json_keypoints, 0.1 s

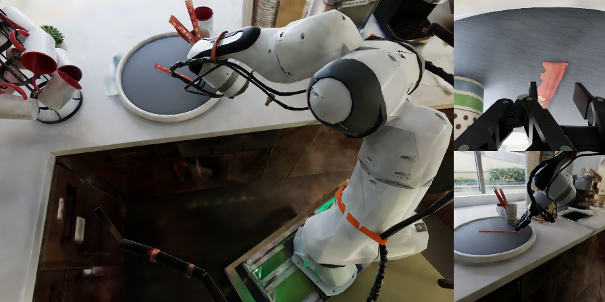R 721 18 58, 55 32 -77, -49 87 0, 43. Camera 115 271 817, 35 -22 -91, -55 -84 -1
{"arm": {"points": [654.6, -20.0, 150.1, 736.8, -9.5, 57.7, 705.4, 45.6, 57.8]}}

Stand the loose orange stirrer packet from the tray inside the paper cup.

{"arm": {"points": [659.3, -19.6, 137.2, 742.3, -9.2, 45.4, 710.6, 46.6, 45.5]}}
